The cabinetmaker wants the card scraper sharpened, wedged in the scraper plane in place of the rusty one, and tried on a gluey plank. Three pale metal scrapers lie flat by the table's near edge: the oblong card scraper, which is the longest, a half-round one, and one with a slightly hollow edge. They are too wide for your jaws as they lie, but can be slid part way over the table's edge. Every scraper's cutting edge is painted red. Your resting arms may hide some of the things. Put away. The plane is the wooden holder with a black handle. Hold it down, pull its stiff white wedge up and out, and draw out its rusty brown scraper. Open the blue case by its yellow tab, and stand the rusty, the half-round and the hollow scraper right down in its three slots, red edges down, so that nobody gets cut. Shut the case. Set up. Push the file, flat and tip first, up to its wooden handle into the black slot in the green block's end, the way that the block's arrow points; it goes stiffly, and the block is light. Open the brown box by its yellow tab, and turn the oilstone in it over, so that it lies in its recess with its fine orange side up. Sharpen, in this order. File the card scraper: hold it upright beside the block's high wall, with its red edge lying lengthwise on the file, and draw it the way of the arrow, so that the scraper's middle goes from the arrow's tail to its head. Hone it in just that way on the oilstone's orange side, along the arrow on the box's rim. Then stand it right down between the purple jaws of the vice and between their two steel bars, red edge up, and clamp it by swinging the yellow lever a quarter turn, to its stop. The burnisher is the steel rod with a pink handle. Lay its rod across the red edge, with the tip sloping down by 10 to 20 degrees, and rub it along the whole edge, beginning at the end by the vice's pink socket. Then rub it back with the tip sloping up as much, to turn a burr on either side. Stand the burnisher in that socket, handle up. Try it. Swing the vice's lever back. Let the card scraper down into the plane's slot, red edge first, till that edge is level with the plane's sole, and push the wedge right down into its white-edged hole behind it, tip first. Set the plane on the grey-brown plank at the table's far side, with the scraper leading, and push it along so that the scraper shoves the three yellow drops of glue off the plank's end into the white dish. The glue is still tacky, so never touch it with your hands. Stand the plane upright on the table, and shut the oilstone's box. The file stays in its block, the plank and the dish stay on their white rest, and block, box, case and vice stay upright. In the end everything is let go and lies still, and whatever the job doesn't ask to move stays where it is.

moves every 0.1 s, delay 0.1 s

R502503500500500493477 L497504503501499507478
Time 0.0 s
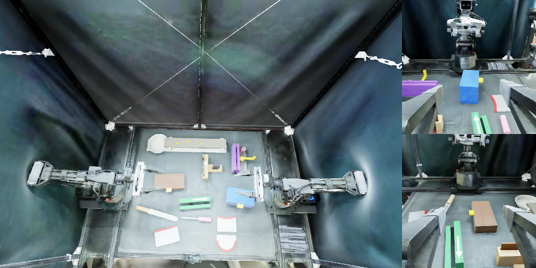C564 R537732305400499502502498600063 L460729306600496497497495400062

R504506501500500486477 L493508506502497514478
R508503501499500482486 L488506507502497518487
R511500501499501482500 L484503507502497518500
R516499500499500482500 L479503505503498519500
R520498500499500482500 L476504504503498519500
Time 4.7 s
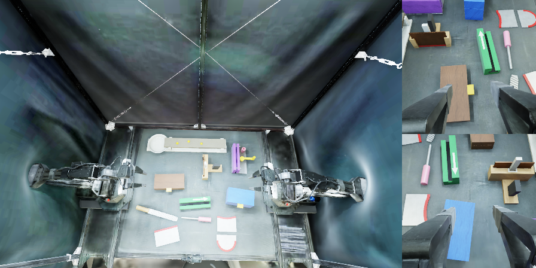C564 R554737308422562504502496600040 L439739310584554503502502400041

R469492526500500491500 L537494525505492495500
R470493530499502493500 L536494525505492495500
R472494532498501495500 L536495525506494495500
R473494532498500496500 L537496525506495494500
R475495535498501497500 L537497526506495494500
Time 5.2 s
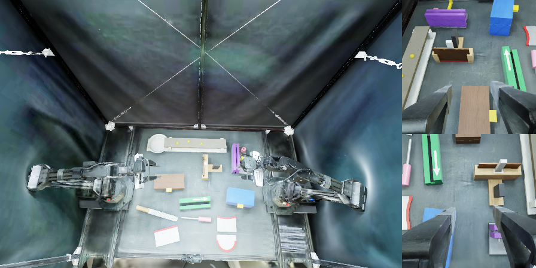C564 R542737321432573504502496600040 L455740320586549516513509401041

R478496535498501498500 L536499525505496494500
R480496536497500499500 L536500524505497494500
R481496536 L535502525505497495500
R481503532497500502500 L535505523505499495500
R481511527497498503500 L535508522505500495500
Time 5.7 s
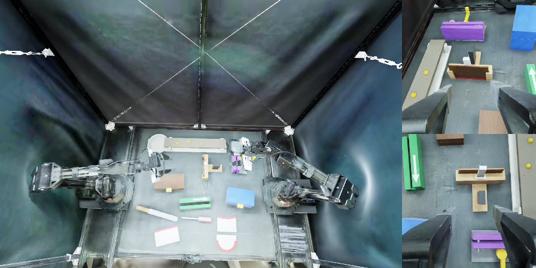C564 R533739337436576502502499600040 L470744330587544523519515403041

R481515524498498504500 L533508522504501494500
R483521516498498505500 L532511520503502494500
R485527507498498505500 L531515519502503495500
R487532501498498505500 L530516518501503495500
R491535499498499504500 L527519516500504495500
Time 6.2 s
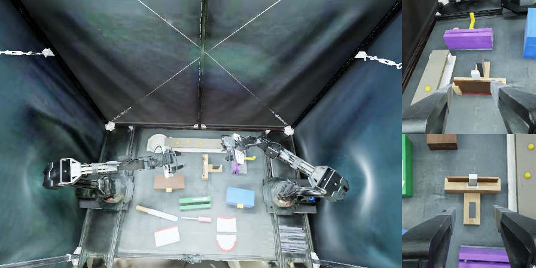C564 R526750345433574496497502600040 L483753338589539523517518403041

R495537499499501503500 L525521514499505495500
R497537499 L523522513498506495500
R501537499 L521525510497507495500
R504537499500502500500 L518527508496507495500
R505534499500503500500 L515525507495506495500
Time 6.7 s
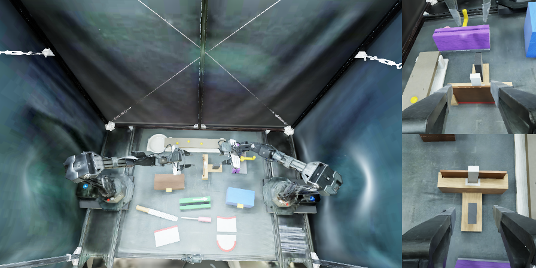C564 R525768345431572496497502600040 L493767342592536513509513401041

R504522499 L510514505497504496500
R505518499500503499500 L507510504497504496500
R506516499 L506509503496504496500
R506516498500502499500 L505508503496503496500
R505512498500502499500 L504505503497502497500
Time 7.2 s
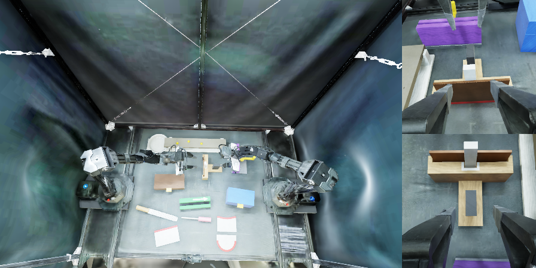C564 R527779346433574499500501600040 L496778343594535504502506400041

R504509498 L504503502497502497500
R503506498 L504500503498502497500
R502505498500501500500 L503499504498501497500
R502505498 L503498504499501497500
R503506498501501499500 L503499503499501497500
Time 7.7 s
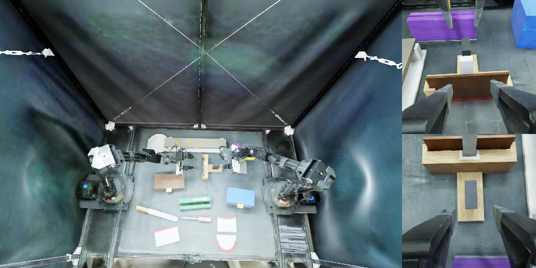C564 R529784346434575501502501600040 L496783342594534499498501400041

R503505498 L504498503499501497500
R501502497 L503495504500500497500
R499500496 L503493504
R499498496 L503491504
R499498496 L503490504
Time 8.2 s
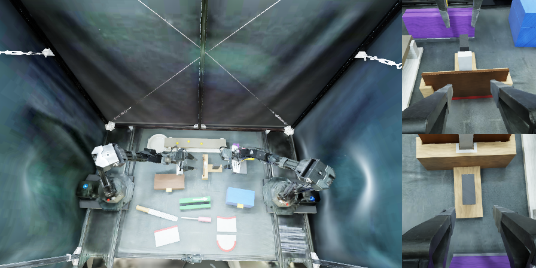C564 R530786346435576502504500600040 L497785342594533497497499400041

R499497496 L503490504
R499497496 L502491504
R499497497 L502491503
R499497497 L501492502
R499497497 L501492502
R499497497 L501493502
R499497497 L501493502
R499497497 L501493502
R499497497 L501493502
R499497497 L501493502
R499497497 L501493502
R499498497 L501493502
R498497497 L501493502
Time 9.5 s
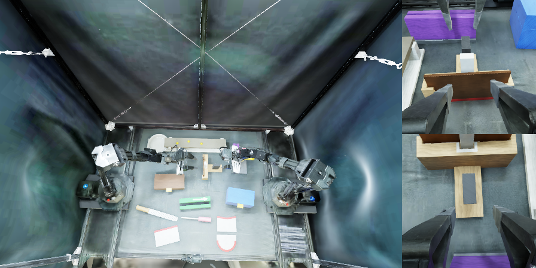C564 R530786346435576502504500600040 L497784343595532498498499400041

R499497498 L501493501
R499497499 L501495501
R500497500 L501497500
R499497500 L501497500
R499497500
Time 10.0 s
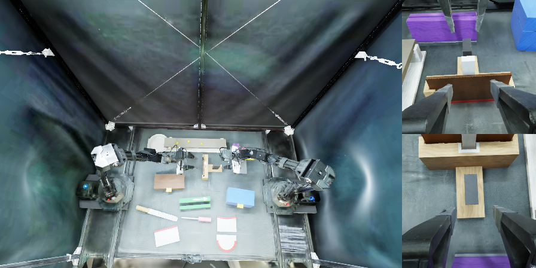C564 R530786345435576502503501600040 L497783343595532498498500400041

R499497500
R499497500
R499497500
R499498500
R499498500
R499498500
R499498500
R499498500
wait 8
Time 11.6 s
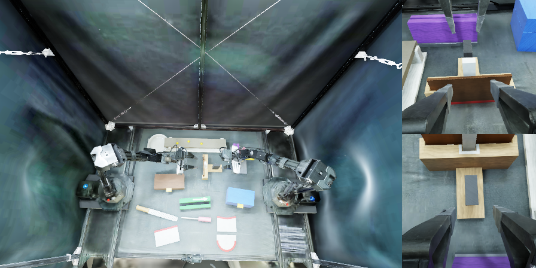C564 R530786345435576502503500600040 L497783343595531498498500400041

R496506500 L507502500
R491511500 L514504500
R492510499 L511507499
R492510500 L510511499
R491510502 L510511500
R491510501 L511512499
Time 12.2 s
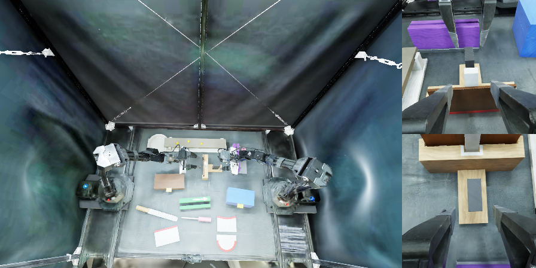C564 R528789345435576502503501600040 L502782344595530499498501400041

R493507501 L507510498
R494505502500499500500 L506509498
R493506502 L506510499
R493506502 L508509499
R493507501 L508510499
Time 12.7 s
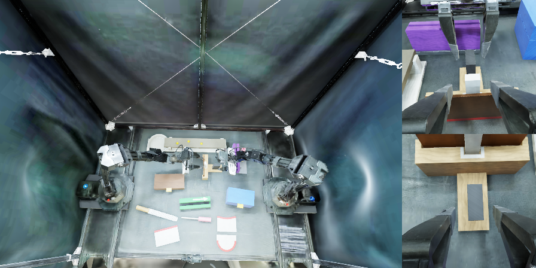C564 R525792345435576501502501600040 L505783344595530499498501400041

R493507501 L508510498
R494504501 L504509499
R496502502 L502508499
R498501501 L500507499
R498501502 L499507498
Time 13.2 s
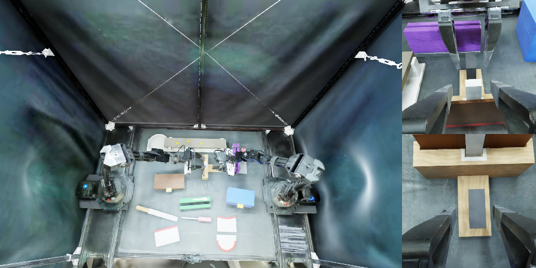C564 R524794345434576501502501600040 L508784344595530498498501400041

R498501501 L499507498
R498500502 L499507498
R498500502 L499507498
R498500502 L499507499
L500507498
L500505499
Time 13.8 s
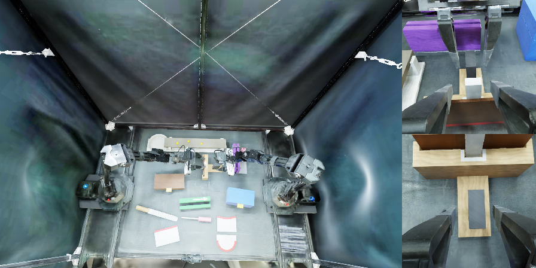C564 R524794345434576501502501600040 L508785344595531498498501400041

L500504499
L499503500
L500503500
hold
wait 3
R500500500500500500460 L500501500500500500460
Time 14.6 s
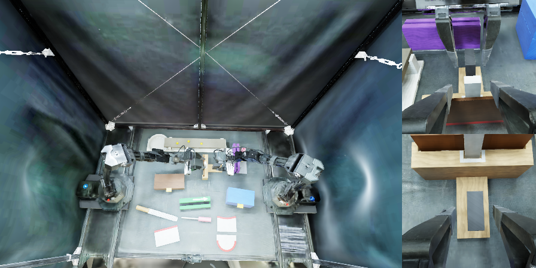C564 R523794345435576501502501600040 L508786344595531498498500400041

R500500500500500500460 L499501500500500500460
R500500500500500500474 L500500500500500500474
R501500500500500500485 L500500500500500500484
R501500500500500500485 L500500500500500500484
R500500500500500500485 L499501500500500500484
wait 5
L500494500
L500489500
L500484500
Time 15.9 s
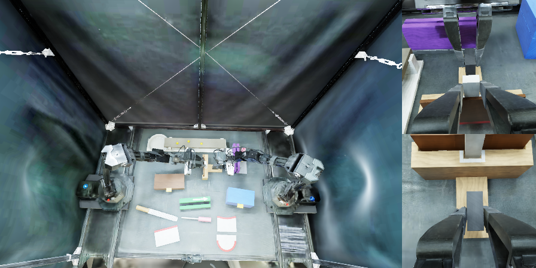C564 R523794345435576501502500600016 L508786344595531498498500400017

L500480500
L500473501
R502502500 L501467502
R503502500 L502457502501500497490
R503502500 L504450502502500496490
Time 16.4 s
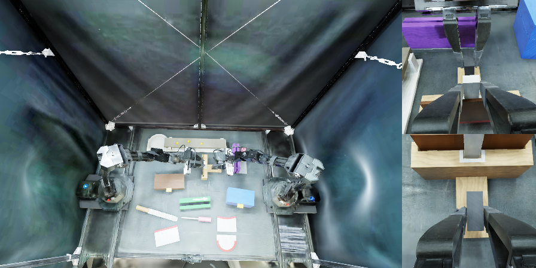C564 R522793345434575501501501600016 L507782343594534497498499400017

R503501500 L503450503502500497490
R502501500 L502456502
R502501500 L501469502
L501481503
R502501500 L500490502
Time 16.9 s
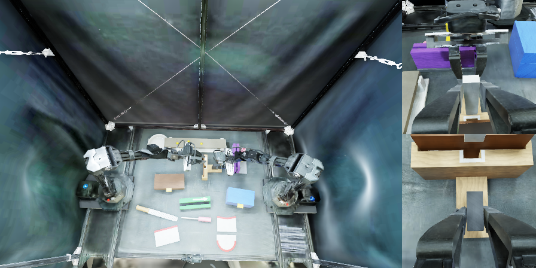C564 R523794345434576500501500600016 L507767343595532497497500400017

L501491502
L501491503
L500492502
L501491503
L500492502
L500491503
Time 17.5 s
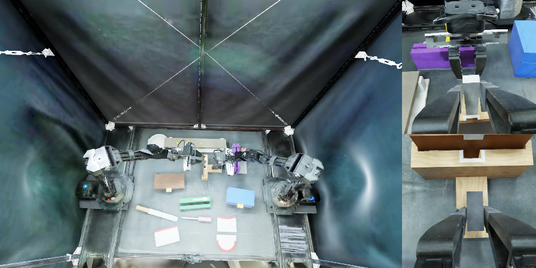C564 R523794345434576501502501600016 L507767343595533497497500400017

L500491503
L501491503
L500491503
L500491503
L501491503
L500491503
R501500500500500500525 L500491503
R500500501500500500525 L500491503
R500500500500500500520 L500491503
L500491503
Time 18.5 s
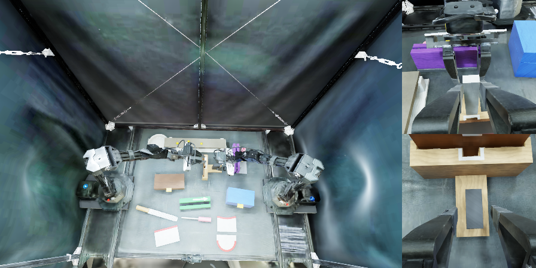C564 R524794345435576501502501600037 L507767343595532497497500400017

R498499499 L500493503
R498499499 L501495502
R498499499
R497498500
R497498500
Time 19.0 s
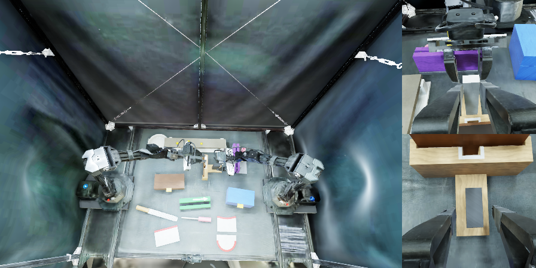C564 R524794345435576501502501600039 L508765343595531497497501400017

R507487500 L502493507505497500490
R517475500 L504487513510495501490
R523466500501501501500 L506482516513494501490
R524459495502503502500 L507476518517493503490
R521452489502505503500 L507472519519492504490
R518450485503506504500 L504467517520492506490
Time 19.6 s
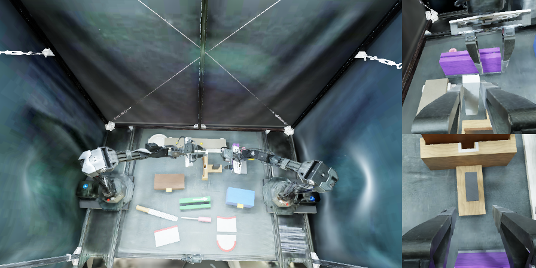C564 R532782344434575503507501600039 L509758351594533512506519402017

R516451484503506504500 L502466517519491507490
R515453483503506504500 L498463514519492509490
R514454482503506503500 L495462511518492511490
R514453482503506503500 L489461505516494514490
R513451483504506504500 L486461499514495516490
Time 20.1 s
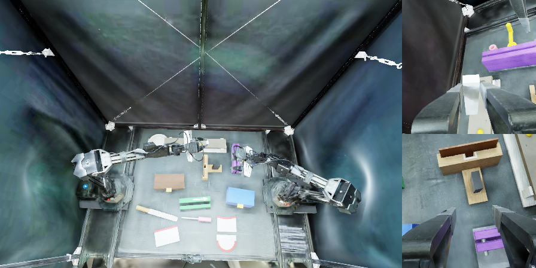C564 R541762337431572514520501598039 L508743360586538535513550414017

R512447484504506505500 L481462489510498518490
R511445485504506505500 L478464483509501519490
R510448486504506504500 L478470476506505518490
R509452487504506504500 L479477473504507517490
R505461489503504503500 L483484476502507513490
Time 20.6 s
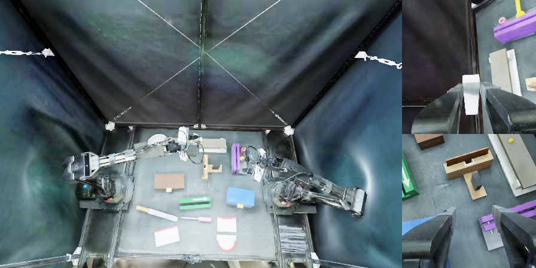C564 R549742330430567525533500594039 L498728356573553543497565424017

R500474495503501503500 L484488474501510514490
R497485499 L483492470501513516490
R495491501 L484498467502515517490
R494492501 L486504467502515518490
R494492500 L492513469503515518490
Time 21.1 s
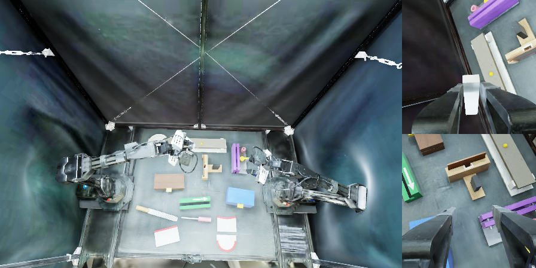C564 R551736328430566527535499594039 L489723345565568533469564430017

R494492500 L496520471503515519490
R494492500 L503530475504514519490
R494492500 L508540478504513520490
R494493500 L508533485503509514490
R494493500 L509534489503508512490
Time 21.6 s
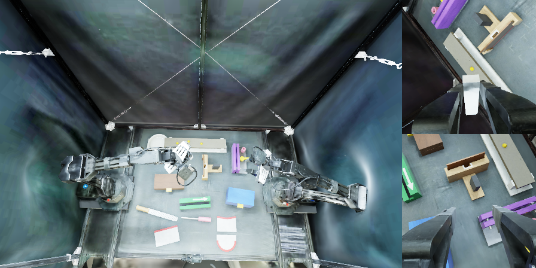C564 R551736328430566528536498593039 L487731335552582526440556443017

R494492500 L510539490504509513490
R494493500 L510545489504509514490
R494493501 L507549487504510515490
R494492500 L505551487504510516490
R494493500 L503550488504510515490
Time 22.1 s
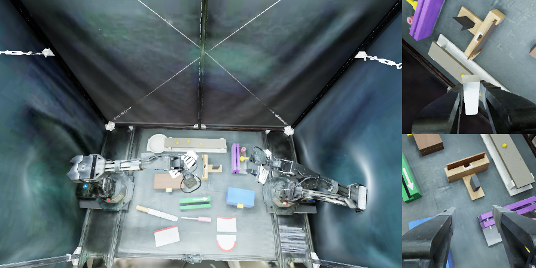C564 R551736328430566528536498593039 L491744331541588525425548454017

R494492500 L501550487504511515490
R494492501 L499551487504511516490
R494493501 L499548487504510515490
R494492501 L497548487504511515490
R494493500 L495549487504512516490
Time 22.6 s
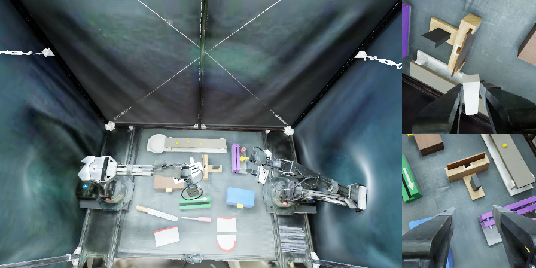C564 R551736328430566528536499593039 L492761326528593525412535469017

R494493500 L494547488503511515490
R494493500 L491547488503511515490
R494493501 L489548487504511516490
R494493501 L489544487504511515490
R494493500 L487544488504511515490
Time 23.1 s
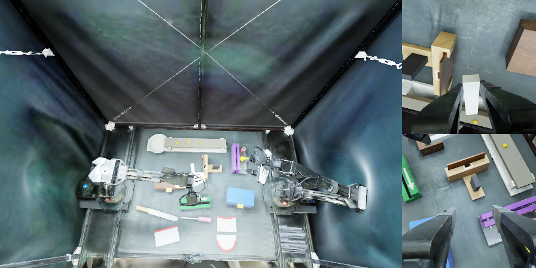C564 R551736328430566528536499593039 L490778322515596526403519485017

R494493500 L485545489503512515490
R494493500 L485543490503511515490
R494493501 L487538492502508511490
R494493501 L489534494502506509490
R494493501 L490529496502504507490
